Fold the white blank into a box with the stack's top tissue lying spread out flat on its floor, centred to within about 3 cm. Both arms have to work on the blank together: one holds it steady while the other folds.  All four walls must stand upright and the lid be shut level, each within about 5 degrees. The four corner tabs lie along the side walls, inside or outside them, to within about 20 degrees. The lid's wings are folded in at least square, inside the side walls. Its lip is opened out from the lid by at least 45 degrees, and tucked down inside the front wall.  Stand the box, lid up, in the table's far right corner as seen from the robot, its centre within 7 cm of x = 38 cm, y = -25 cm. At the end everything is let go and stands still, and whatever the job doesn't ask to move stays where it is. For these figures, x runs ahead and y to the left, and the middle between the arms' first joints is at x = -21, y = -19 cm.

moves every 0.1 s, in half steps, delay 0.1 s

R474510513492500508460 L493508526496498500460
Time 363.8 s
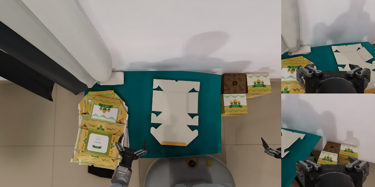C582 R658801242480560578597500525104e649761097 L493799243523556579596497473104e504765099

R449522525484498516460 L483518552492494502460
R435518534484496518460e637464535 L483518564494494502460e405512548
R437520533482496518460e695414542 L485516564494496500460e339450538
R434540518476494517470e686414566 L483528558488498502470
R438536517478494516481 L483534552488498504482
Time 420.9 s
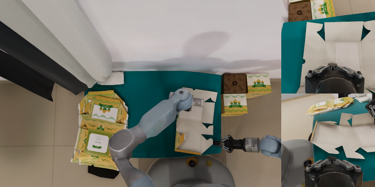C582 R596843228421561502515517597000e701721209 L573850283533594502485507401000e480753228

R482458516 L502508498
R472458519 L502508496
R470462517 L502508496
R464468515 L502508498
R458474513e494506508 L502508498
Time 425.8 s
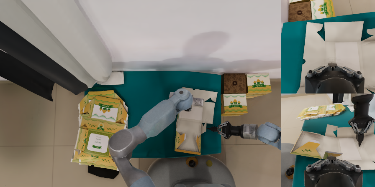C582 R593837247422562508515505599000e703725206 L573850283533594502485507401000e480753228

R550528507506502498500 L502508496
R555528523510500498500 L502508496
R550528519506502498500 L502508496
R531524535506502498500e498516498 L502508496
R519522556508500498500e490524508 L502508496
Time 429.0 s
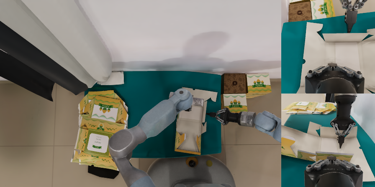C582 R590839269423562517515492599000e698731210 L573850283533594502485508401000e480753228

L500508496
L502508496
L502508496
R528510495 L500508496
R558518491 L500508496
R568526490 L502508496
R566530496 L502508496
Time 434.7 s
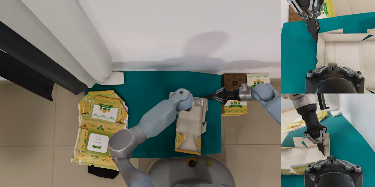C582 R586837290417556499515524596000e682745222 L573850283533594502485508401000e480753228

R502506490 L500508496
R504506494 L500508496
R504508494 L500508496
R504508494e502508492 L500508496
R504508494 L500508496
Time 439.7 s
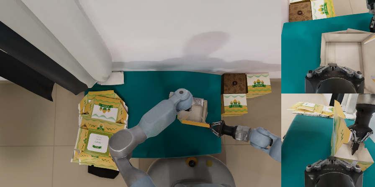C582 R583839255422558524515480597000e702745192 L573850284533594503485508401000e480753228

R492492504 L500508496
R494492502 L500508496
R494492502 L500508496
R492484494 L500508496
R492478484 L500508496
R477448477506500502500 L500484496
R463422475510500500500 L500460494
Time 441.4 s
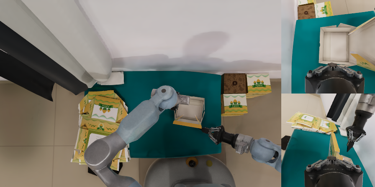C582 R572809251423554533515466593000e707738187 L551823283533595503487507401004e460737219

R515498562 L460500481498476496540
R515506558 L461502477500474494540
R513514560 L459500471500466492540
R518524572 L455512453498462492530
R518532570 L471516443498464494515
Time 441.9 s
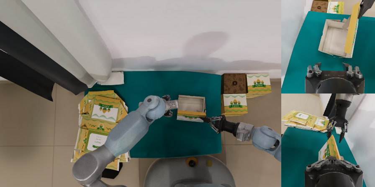C582 R574809264423554533515466593000e704740192 L540823278537592512516507402071e450735207

R519542564e480532516 L482522434498466496500e467422475
R517548558e478536514 L492522434500466496500
R517560550 L508526430498464494500
R517566544 L516526432496464492500
R515572534 L526528433496466492500
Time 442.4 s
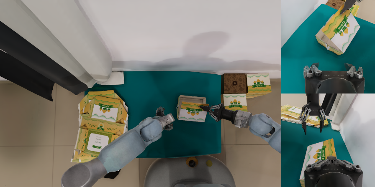C582 R576818279422554533515465592000e699747197 L538828264535590525549504413080e443723199

R512578522 L533530439498464490500
R510562510 L545528447498464490500
R512546506 L549530453496464492500e518538522
R508530502 L561528467498464490500e529546537
R506526498e494514494 L561530471498464492500
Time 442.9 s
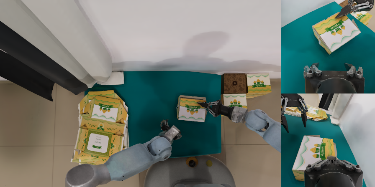C582 R577830283423554533516465592000e695752199 L546835254531588536576499435080e445732198

R504518496e496512492 L561532475496464492500
R504510498 L564528483498464490500
R506506500 L538518491500478494500
R506506500 L532518493498482496500
R506508500 L532518505498476496500
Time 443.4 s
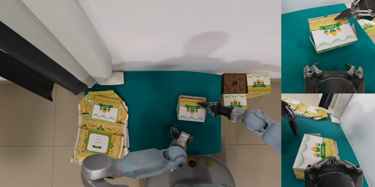C582 R577832283423554533516465593000e694754199 L558841250525587543591494459080e455747206

R504506498 L540520501498478494500
R502504498 L520514502500486496500e522534497
L514512504500488498500e516528494
L512510510500488498500
L518510510498488496500
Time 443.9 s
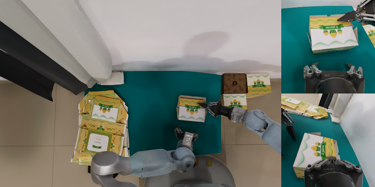C582 R578832283423555533516466593000e694754199 L565844251521586546596490474080e462756208

L510510510498490498500
L510508508500492498500
L508508506500492498500
L508508506500492498500
L508506506500492498500
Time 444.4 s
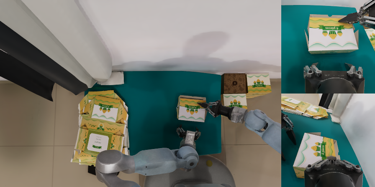C582 R578832283423555533516466593000e694754199 L567846253519586548598488481080e466760208

L506506504500494498500
L504504502
hold
hold
hold
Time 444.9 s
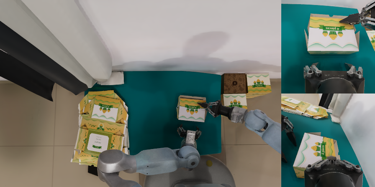C582 R578832283423555533516466593000e694754200 L568847253519586548598488484080e467761209

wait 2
R510486512492498502500 L504494500
R519472526486498502500 L506490500500498500500
R529470553478500503500 L508484502500496500500
R529482559468498505500 L508484502
R527500561466498505500 L508484502
R529512563466500505500 L506484504500498500500
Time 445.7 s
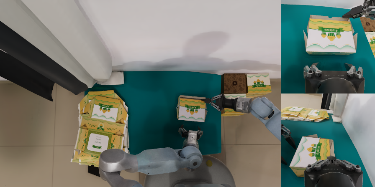C582 R582829290420558516512490599000e689753207 L569844253518586548598488486080e469762210

R523532545464500505500 L508482504
R519546536462500503500 L510482506502498500500
R512558518464500503500 L508484508
R508558512470500503500e425532540 L508486510500498500500
R510556506484502500500e444530521 L506488512
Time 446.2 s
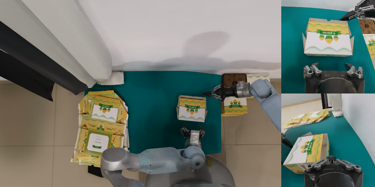C582 R584839294418557496509520598000e676757219 L571842254517586548599488488080e470763211

R504544510496504500500 L506490512502498500500
R504536504 L502494512
R498516502 L500496508
R500508494 L500494510500498500500
R500504490 L502494512
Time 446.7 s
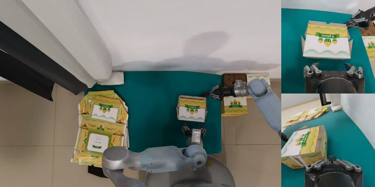C582 R585847294418556495510524597000e669761222 L572840255516586549599487489080e471763212

R498504486 L502494512
R496502486 L500496506e504490516
R496500490 L500498506e504488516
R496500496 L500498510
L498500510
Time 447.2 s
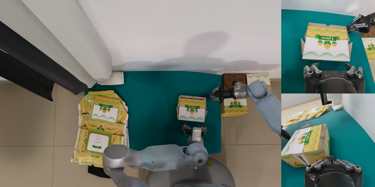C582 R585848292418556495510524597000e670762220 L573839258516586549599487490080e472761214

L500500512
L500500512
L500498514
L498498510
L500496506
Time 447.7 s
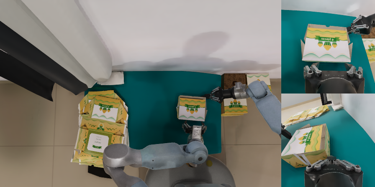C582 R585848292418556495510524597000e670762220 L573840259516586549599487490080e472761215

L500498504
L500498504
L498498504
L498498504
L500498502
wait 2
L500498504
L500500506
L500500506
L500500504
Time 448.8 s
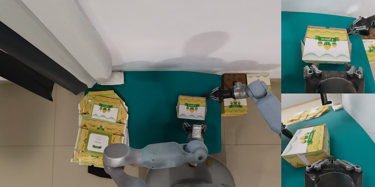C582 R585848292418556495510524597000e670762220 L572839261516586549599488490080e473761215

hold
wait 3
L502500502
L502500504
L502500504
hold
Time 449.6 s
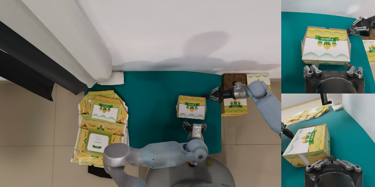C582 R585848292418556495510524597000e670762220 L573839261516586549599488490080e473761216

L500500492
L500500486
L492514486
L484528488498498502500
L478532491
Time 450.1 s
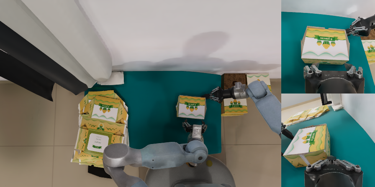C582 R585848292418556495510524597000e670762220 L573840261516585549599487490080e472761215

L488520494
L488518494
L490516496
L488520494
L490518496
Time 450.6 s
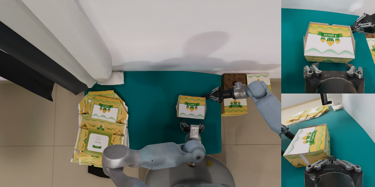C582 R585848292418556495510524597000e670762220 L570844260515586549599488491080e472761214

L488518494
L488516496
L490516496
L492512496
L494508494
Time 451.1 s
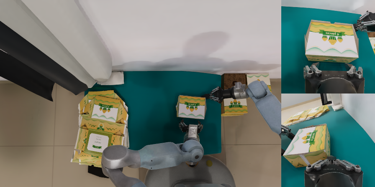C582 R585848292418556495510524597000e670762220 L569846261515586549599488491080e471761213

L494506494
L496506494
L496506494
L496504494
L496504496
L498502498
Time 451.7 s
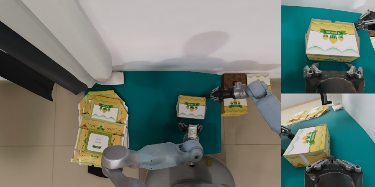C582 R585848292418556495510524597000e670762220 L569847260515586549599488491080e471761213

hold
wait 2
L506484498
L514466498
L526454503
L532454507
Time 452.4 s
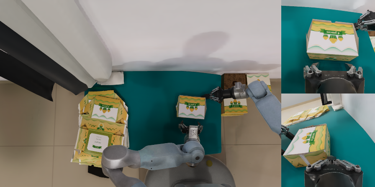C582 R585848292418556495510524597000e670762220 L570843259514586548599489492080e471761214

L522472511
L512486514
L502494514
L504496510
L504496510
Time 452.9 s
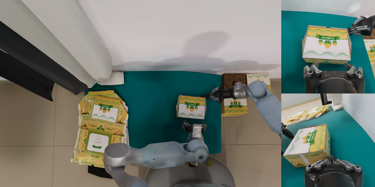C582 R585848292418556495510524597000e670762220 L572840261514586549599488491080e473761216

L504496508
L504496508
L504496506
L504496504
L504494504
L504494504
L504496504
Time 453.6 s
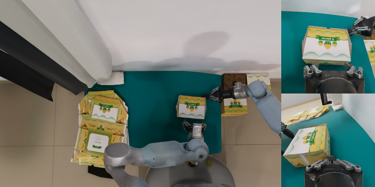C582 R585848292418556495510524597000e670762220 L572840262515586549599488491080e473761216

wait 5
L500500502
L500500504
L500500504
hold
hold
hold
hold
L500498496
L498498488
R520486508 L492510486
R538474515 L484524484
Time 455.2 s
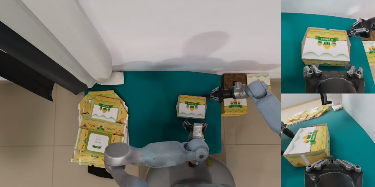C582 R585848292418556494510524597000e671761220 L573839262515586549599488491080e473761216

R556464521 L480530486
R562460521 L482530488
R562460515 L484528488
R554456499508502500540 L482528490
R552454481514500500540 L484528490
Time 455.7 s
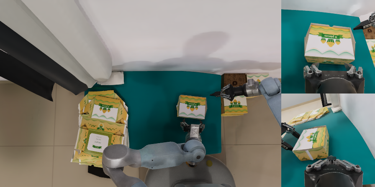C582 R599840294418557495510524597003e678756218 L571843261516585550599487491080e472761214

R547456469514500500540 L484528492
R531460457516498500540 L488520492
R525460447516498500540 L490512490
R523462443516498500531 L494508490
R517464442516498500516 L494508490
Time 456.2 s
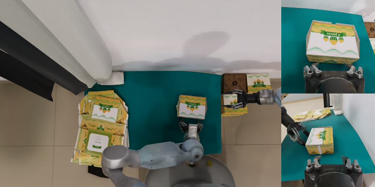C582 R611829284419558503511509599075e695748202 L569846262515586550599488491080e471761213

R513468438516498500505e546474427 L494508490
R509472440514498500500e540474431 L494508490
R503480462508500500500 L496506492
R503482470508500500500 L498504496
R505484472508500500500
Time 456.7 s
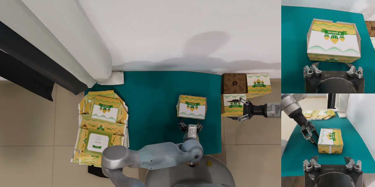C582 R613823272419558509510499599079e705741189 L569847261515586549599488491080e471761213

R509486470508500500500
R503488476506500500500
R504490482504500500500
R502492488504500500500
R504494490
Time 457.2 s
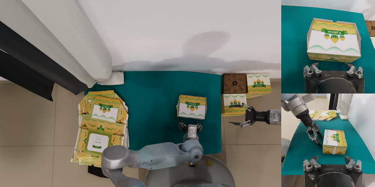C582 R615821266419558511510495599079e708737183 L569847260515586549599488491080e471761213

R504494490504500500500
R504494492
R504494492504500498500
R504494494 Le498492508
R502496498 Le498492508
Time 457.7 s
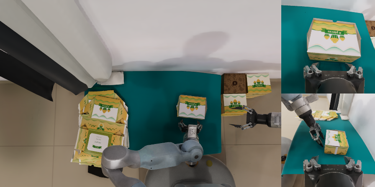C582 R615820264419558512509493599079e709734181 L568847260515586549599488491080e471761213

L500496504
R502498504
R502498504
R502498504
hold
hold
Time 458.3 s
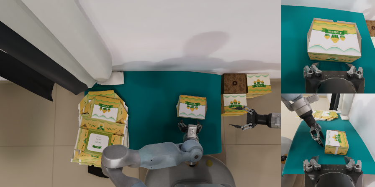C582 R615819263420558512509492599079e710734181 L568847261515586549599488491080e471761214

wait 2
L502506504500502500500
L504510508500504500500
L500510512
L502504514
L504500516500502500500
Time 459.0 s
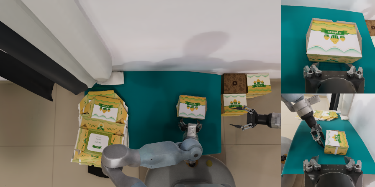C582 R616819264420558513510492599079e710734181 L569849262516586548599488489080e471760214

L506498520502504500500
L507498532502506500500
L507498538500506500500
L507498550500506500500
L511498556502508500500
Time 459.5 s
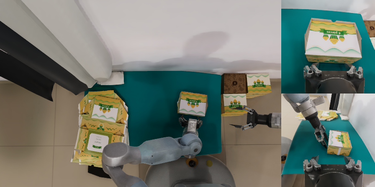C582 R616819264420558513510492599079e710734181 L571849269519586547598488484080e472759217

L509498560502510500500e510500510
L509498560502510500500e510502508
L509498560500508500500
L509500556500508500500
L507496556502506500500
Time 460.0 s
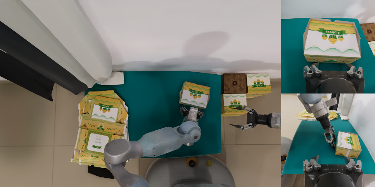C582 R616819264420558513510492599079e710734181 L574849282523586545596487475080e475757220

L505498548502506502500
L507498538
L505498532500504500500
L498494504
L490488482e484506482
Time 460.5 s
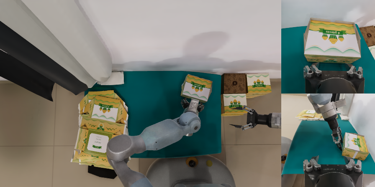C582 R616819264420558513510492599079e710734181 L575849289525586545595488471080e476756223

L479470456e463502469
L471456441
L461444449
L457442459
L447438475
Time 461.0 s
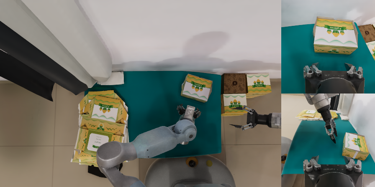C582 R616819264420558513510492599079e710734181 L565839278524586544595488471080e465751215

L444436485
L440436491
L440438491
L466460497
L492484502
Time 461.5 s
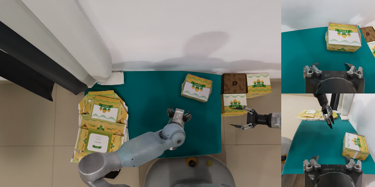C582 R616819264420558513510492599079e710734181 L552826275525586544595488471080e453742208

L504498500
hold
hold
hold
hold
